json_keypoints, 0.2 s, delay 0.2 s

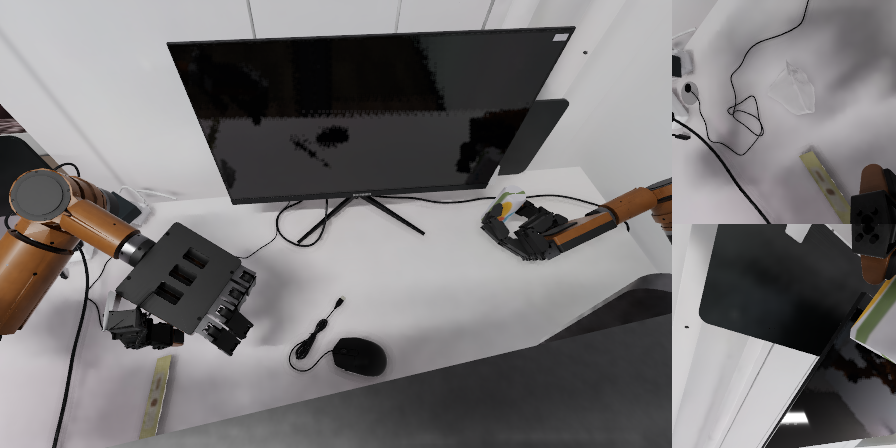R 474 -502 110, 94 32 11, 34 -90 -27, 38, tips -93 -72 150, -111 -133 148, -78 -139 146, -37 -90 43, -19 -109 34. L 304 182 141, -1 32 -95, 2 -95 -32, 62, tips -96 72 151, -112 136 154, -87 153 151, -37 91 42, -19 109 35. Base. Head -12 55. Camera 96 -13 705, 57 -12 -82, -21 -98 0
{"right": {"points": [361.2, -540.0, 96.9, 464.4, -475.5, 117.5, 483.9, -527.8, 101.6], "thumb": [-93.2, -72.2, 150.1], "index": [-111.5, -132.5, 147.7], "middle": [-78.1, -139.2, 145.7], "ring": [-37.0, -90.1, 43.1], "little": [-19.1, -108.9, 34.1]}, "left": {"points": [304.7, 143.7, 254.7, 304.9, 142.8, 127.9, 303.1, 220.6, 153.9], "thumb": [-95.7, 72.0, 150.9], "index": [-111.8, 136.3, 154.1], "middle": [-86.8, 153.3, 150.7], "ring": [-37.3, 90.8, 41.9], "little": [-18.5, 109.2, 35.0]}, "base": [0.0, 0.0, 0.000], "head": [-0.210, 0.959]}

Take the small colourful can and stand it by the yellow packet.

{"right": {"points": [324.5, -482.0, 100.2, 405.4, -396.8, 137.0, 437.5, -436.3, 117.4], "thumb": [-93.2, -72.1, 150.2], "index": [-111.4, -132.5, 147.7], "middle": [-78.1, -139.4, 146.3], "ring": [-37.2, -90.4, 43.2], "little": [-19.3, -109.2, 34.1]}, "left": {"points": [391.0, 83.8, 297.2, 384.0, 74.9, 169.6, 347.9, 152.4, 197.9], "thumb": [-95.4, 70.5, 152.1], "index": [-116.5, 141.9, 154.0], "middle": [-91.4, 159.4, 150.9], "ring": [-37.5, 91.0, 41.7], "little": [-18.7, 109.4, 34.8]}, "head": [-0.208, 0.958]}
